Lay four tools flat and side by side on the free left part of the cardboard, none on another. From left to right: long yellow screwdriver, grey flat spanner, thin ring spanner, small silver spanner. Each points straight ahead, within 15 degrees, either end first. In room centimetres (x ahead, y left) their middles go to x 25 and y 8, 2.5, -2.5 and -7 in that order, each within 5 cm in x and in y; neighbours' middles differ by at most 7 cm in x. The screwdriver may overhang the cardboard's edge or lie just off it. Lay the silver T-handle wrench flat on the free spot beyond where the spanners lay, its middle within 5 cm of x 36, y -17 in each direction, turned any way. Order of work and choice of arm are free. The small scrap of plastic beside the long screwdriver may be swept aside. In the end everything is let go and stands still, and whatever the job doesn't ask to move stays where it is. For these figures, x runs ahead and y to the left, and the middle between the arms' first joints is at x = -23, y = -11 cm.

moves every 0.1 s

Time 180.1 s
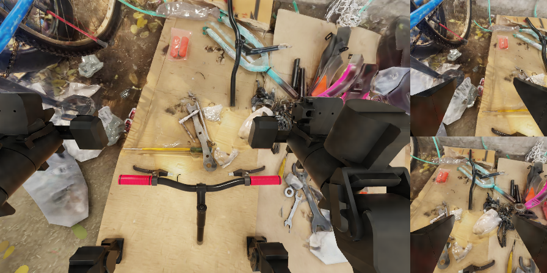C576 R549591284501566575600500498087 L435590284501563577600500499086

R496503504499499500500
R484511514498495499500
R469526526496490498500
R453539534495486497500
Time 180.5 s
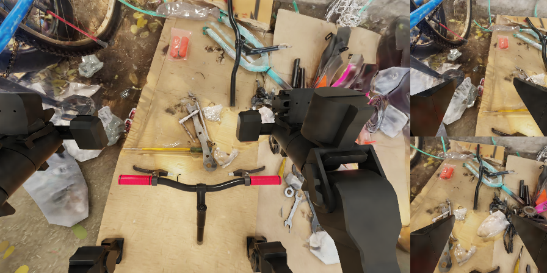C576 R541598291495569572600499508086 L435590284501563577600500499086

R438552536493483496500
R426562531492480495500
R420570521492479494500
R419573510493479494500
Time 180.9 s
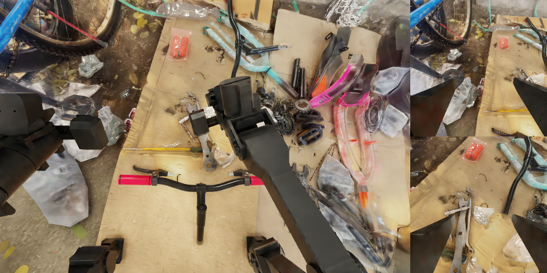C576 R511624302482577561594495535086 L435590284501564577600500499086

R425571500494481494500
R436564492495484495500
R452550489497488496500
R472531491498492497500
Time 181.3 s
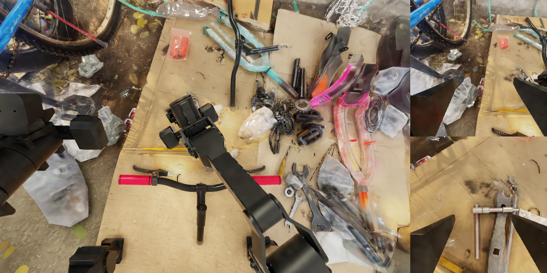C576 R488648299475583551584492554086 L435590284501564577600501499086

R489512496499497499500
R498501500
hold
hold
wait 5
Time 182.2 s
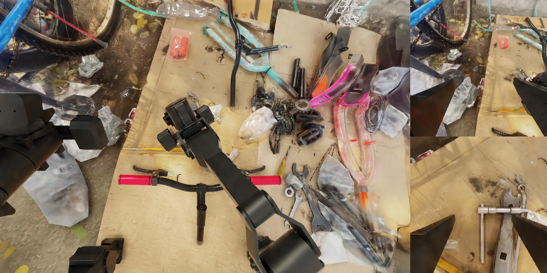C576 R487650298475583550583491555086 L435590284501564577600501499086

R500506500500500500460
R502511501500501500460
R503516500500501499460
R501514499500501500471
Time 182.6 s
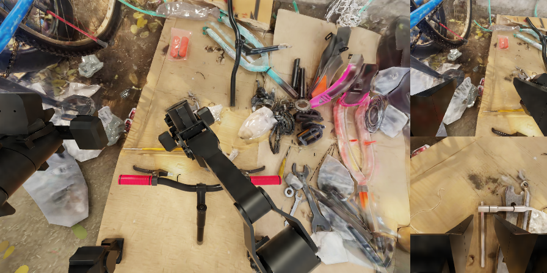C576 R487654298476583551583491555026 L435590284501564577600501499086

R501512500500501500493
R501512501
R500510500
R500505500500500500479
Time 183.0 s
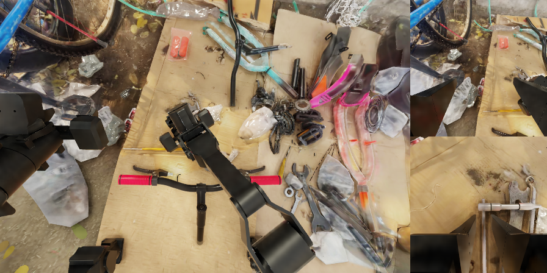C576 R487657298476583551584491554014 L435590284501564577600501499086

R501502499500500500479
R500501500500499499492
hold
hold
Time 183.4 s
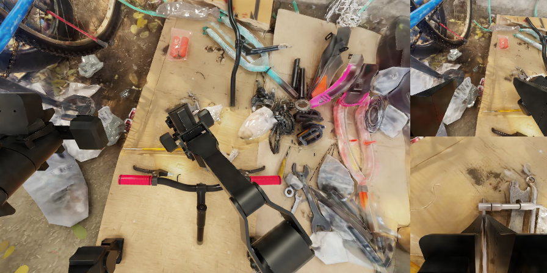C576 R487658298476583551583491554003 L435590284501564577600501499086

hold
R501494499
R500488500
R500485500
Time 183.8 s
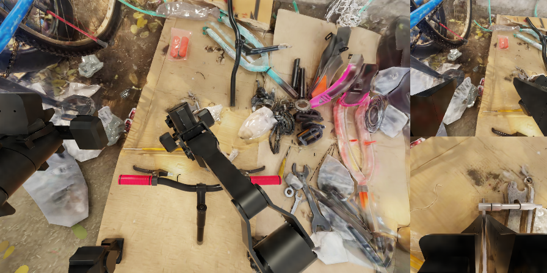C576 R488655298476583550583491554003 L435590284501564577600501499086

R500483501
R500484500
R500488500
R500494500
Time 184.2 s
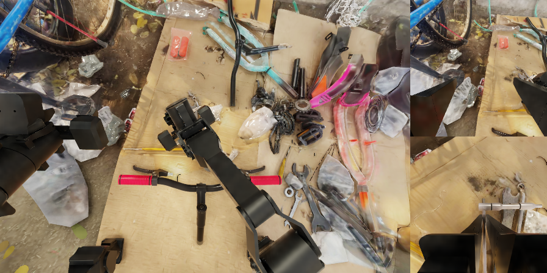C576 R488650298476583550583491554003 L435590284501564577600501499086

hold
hold
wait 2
R500499504
R501498514500501501497
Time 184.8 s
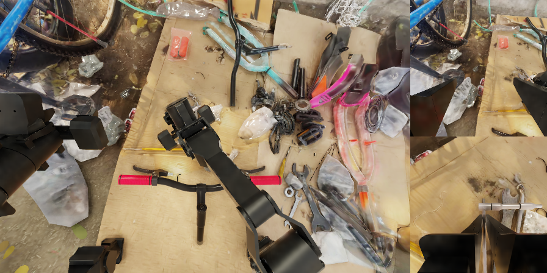C576 R488650299476583551583491554003 L435590284501564577600501499086

R502497527499502502497
R505497539499503502497
R509496547499502502497
R513498551499502502497
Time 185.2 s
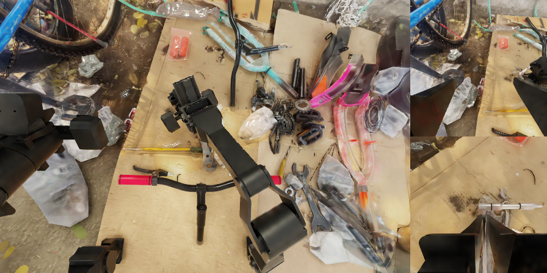C576 R491649315476583550586494551003 L435590284501564577600501499086

R518499552499503503497
R521500549500503502497
R522502543500502502497
R522502536500502502497
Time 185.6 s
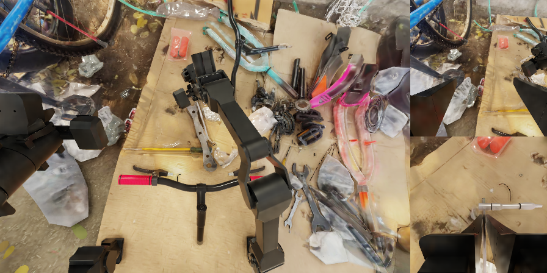C576 R500649334475582551588497548003 L435590284501564577600501499086

R517502527
R511502516
R505500506
R501500501
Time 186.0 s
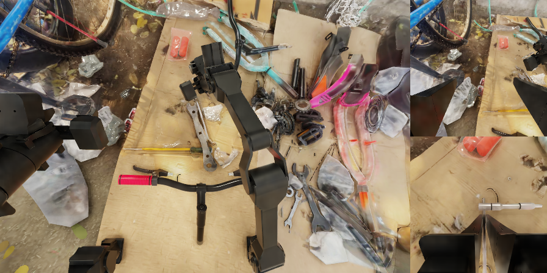C576 R504650340475582551588497547003 L435590284501564577600501499086

hold
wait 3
R499506500
R499513500499500500497
R499517500498500499497
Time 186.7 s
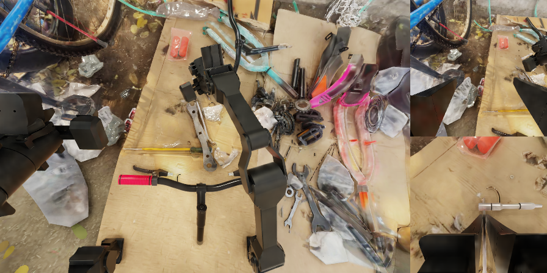C576 R503653340475583550588498547003 L435590284501563577600501499086

R500511500
R500509500
R500510501
R501511500
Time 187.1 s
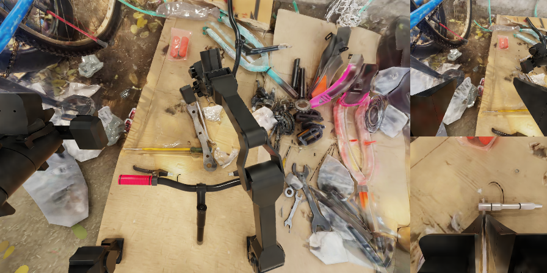C576 R503657340475583550588498547003 L435590284501563577600501499086

R501507500500500500519
R501503500500500500519
R500501500500500500516
hold
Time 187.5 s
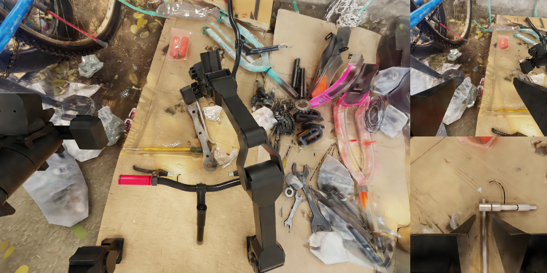C576 R503658340475583550588498547021 L435590284501563577600501499086

hold
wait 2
R501495500
R500489499
R500488500
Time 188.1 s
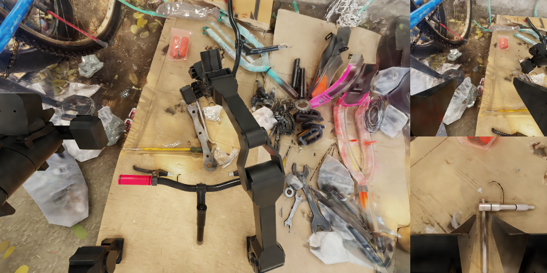C576 R503656339475583550588498547020 L435590284501563577600501499086

R500487501500500500537
R500486500500500500537
R500484499500500500523
R500484499
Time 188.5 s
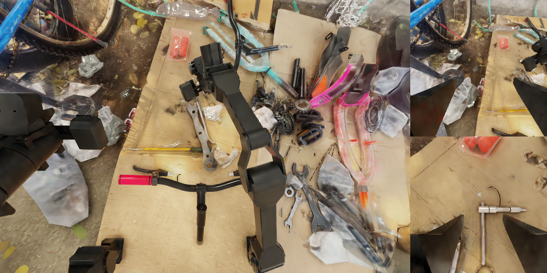C576 R503651339475583549588498547058 L435590284501563577600501499086

R499484500
R500491500
R499495501
R500499500
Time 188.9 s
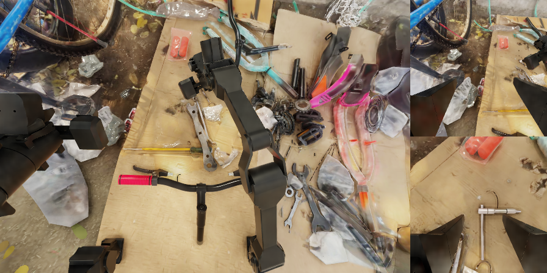C576 R503647340475583550588498547058 L435590284501563577600501499086

hold
hold
hold
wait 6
R505500500
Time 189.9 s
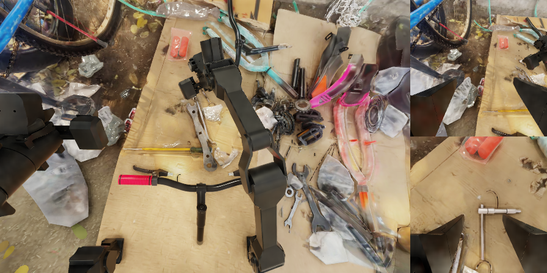C576 R503647339475583549588498547058 L435590284501563577600501499086

R516496499499502500500
R532493497499505499500
R549489493498507499500
R563487487498509498500
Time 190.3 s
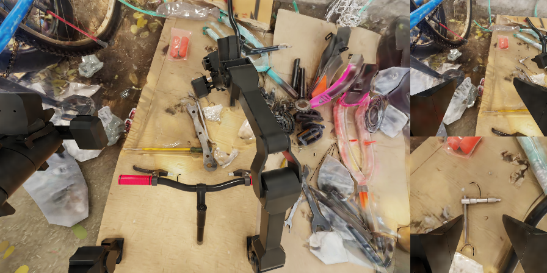C576 R518644337480584550591497541058 L435590284501563577600501499086

R574484480497511498500
R581484471497513498500
R586485461496514499500
R588486449496515499500
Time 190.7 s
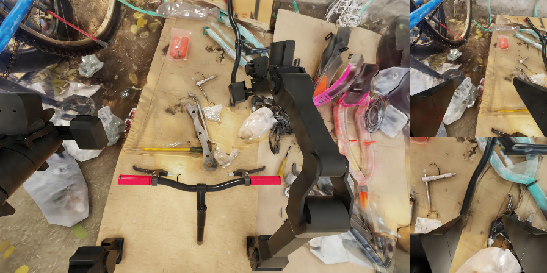C576 R551637324491587549597497523058 L435590284501563577600501499086

R585489438495516499500
R579492428495517499500
R570496420495517499500
R558500414495517500500
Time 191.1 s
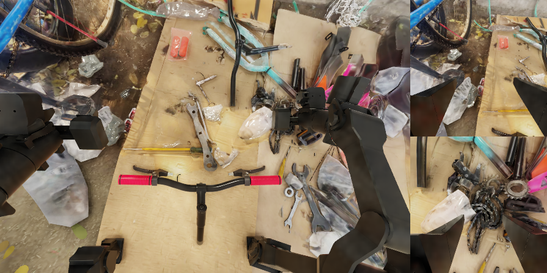C576 R581633294503590544600496500058 L435590284501563577600501499086

R546505411495517501500
R534509410495517502500
R521513413495516502500
R510517418496516502500
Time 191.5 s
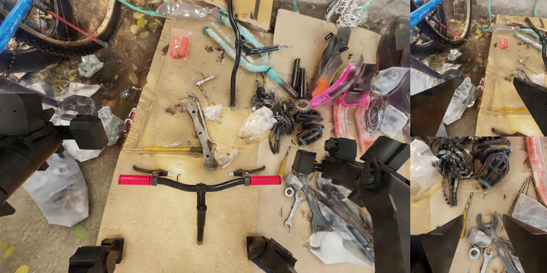C576 R593636259511593536597498476058 L435590284501563577600501499086

R502521425496515502500
R495522433497515502500
R490522442497513502500
R488522452498512502500
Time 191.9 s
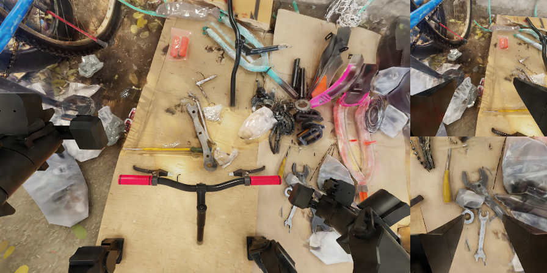C576 R591644233515594529591499458058 L435590284501563577600501499086

R487520462498509502500
R488517471499508502500
R491512480499505501500
R494507489500503501500
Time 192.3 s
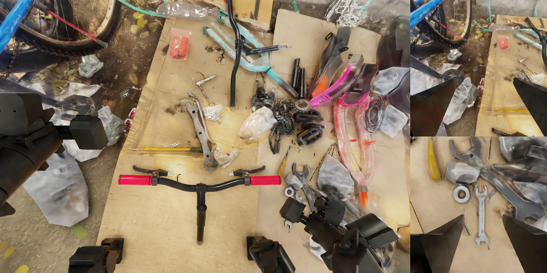C576 R587650222516595526586500449058 L435590284501563577600501499086

R497503496
hold
hold
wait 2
L503502502499500499500
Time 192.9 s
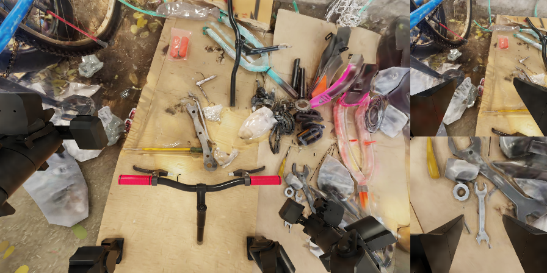C576 R586650222516595526586500448058 L435590285501564577600501499086

L510507507496500497500
L522514513492499493500
L534523518488498490500
L544531519485497490500
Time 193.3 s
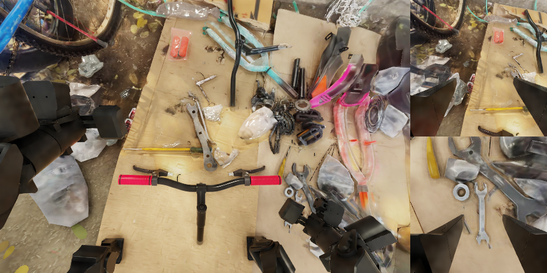C576 R586650222516595526586500448058 L446597290506573568600491501086

L553538519483497490500
L561544515481496492500
L568549510480494494500
L571553503480493497500
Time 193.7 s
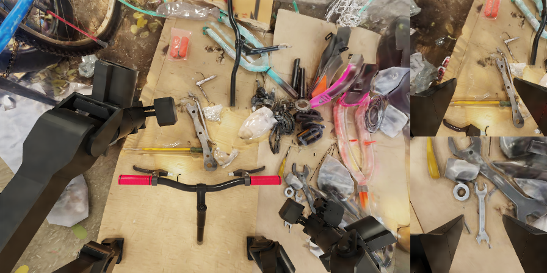C576 R586650222516595526586500448058 L471615294509588547598484511086

L570555495481492499500
L567555487483493502500
L561552482486493504500
L552548479488493505500
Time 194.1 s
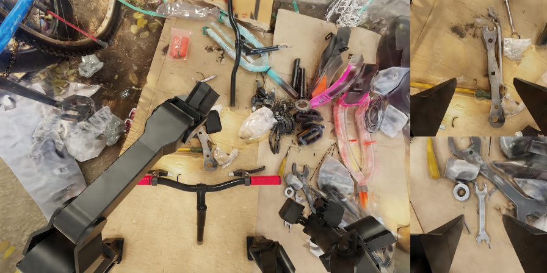C576 R586650222516595527586500448058 L496637287502596527597492524086

L541540479491494506500
L529530483494496505500
L517517489498498503500
L506507496
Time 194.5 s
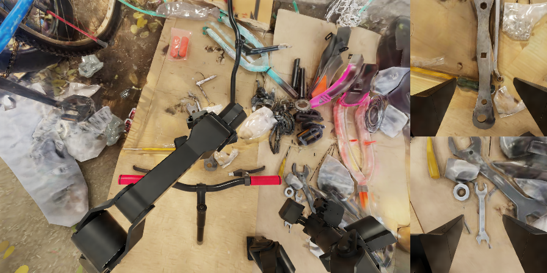C576 R586650222516595527586500448058 L506648281494598520596500529086

hold
hold
hold
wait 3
L501506501500500500460
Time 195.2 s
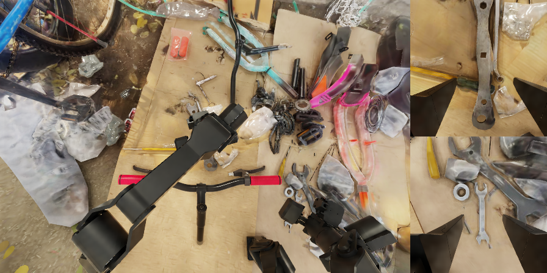C576 R586650222516595527586500448058 L507648281494598520596500529079

L502512500500500500460
L502515500500499500468
L501509500500499500490
L501508500500500500508
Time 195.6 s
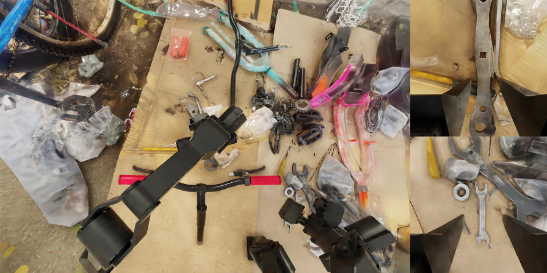C576 R586650222516595527586500448058 L507652281494598520595500530041

L501509500
L500511499
L499508499
L499504500500500500460
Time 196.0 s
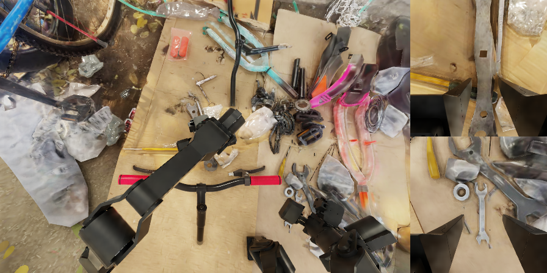C576 R586650222516595527586500449058 L507656281494598520596500530033

L500501500500500500460
L500501500499500500474
L500500500500500500476
L500500499500500500476
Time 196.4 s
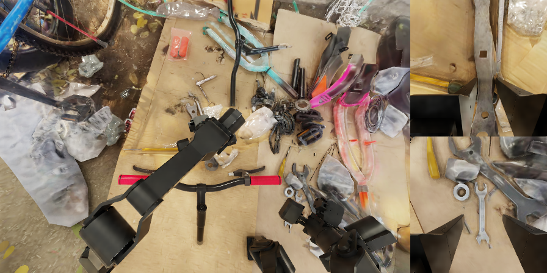C576 R586650222516595527586500449058 L507656281494598520596500530024

L500501499499500500476
L500495500
L500488500
L500484500
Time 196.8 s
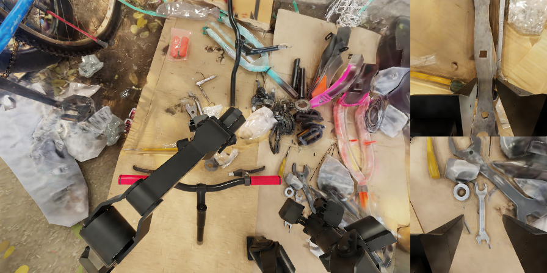C576 R586650222516595527586500449058 L507654281494598518596501530024

L501483500
L501481501
L500485501
L500490501
